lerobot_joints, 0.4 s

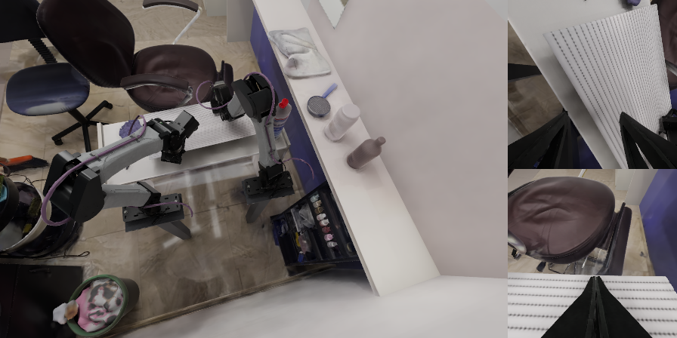R joints 18 122 51 33 9 7, 471 -109 9, 79 8 -60, 11 -99 0, 0. L joints -48 68 43 -54 -21 -117, 185 112 109, 37 11 -92, 88 -35 32, 59. Camera -255 7 888, 35 -20 -91, -25 -96 12
{"right_j1.pos": 17.6, "right_j2.pos": 121.8, "right_j3.pos": 51.0, "right_j4.pos": 32.8, "right_j5.pos": 9.2, "right_j6.pos": 6.9, "right_grip.pos": 0, "left_j1.pos": -48.4, "left_j2.pos": 68.3, "left_j3.pos": 42.9, "left_j4.pos": -54.3, "left_j5.pos": -20.7, "left_j6.pos": -117.0, "left_grip.pos": 66}

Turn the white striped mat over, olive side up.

{"right_j1.pos": 17.5, "right_j2.pos": 121.7, "right_j3.pos": 51.0, "right_j4.pos": 31.4, "right_j5.pos": 9.0, "right_j6.pos": 7.1, "right_grip.pos": 0, "left_j1.pos": -46.6, "left_j2.pos": 69.5, "left_j3.pos": 40.5, "left_j4.pos": -49.8, "left_j5.pos": -20.4, "left_j6.pos": -116.5, "left_grip.pos": 67}
